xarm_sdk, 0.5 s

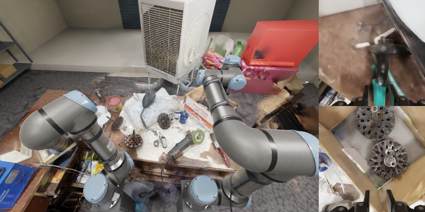R 516 -425 268, 0 0 -100, 0 -100 0, 26. L 412 539 -17, 15 9 -98, 49 -87 0, 32. Camera -126 -59 955, 65 2 -76, 1 -100 -1
right.set_servo_cartesian([515.8, -425.3, 268.3, 179.9, 0.0, -0.1])
right.set_gripper_position(255)
left.set_servo_cartesian([412.1, 538.7, -17.1, -179.9, -10.1, 29.6])
left.set_gripper_position(307)

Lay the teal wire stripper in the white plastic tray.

right.set_servo_cartesian([516.1, -425.3, 268.2, 179.9, 0.0, -0.1])
right.set_gripper_position(252)
left.set_servo_cartesian([412.2, 538.4, -18.8, -179.9, -10.0, 29.6])
left.set_gripper_position(0)
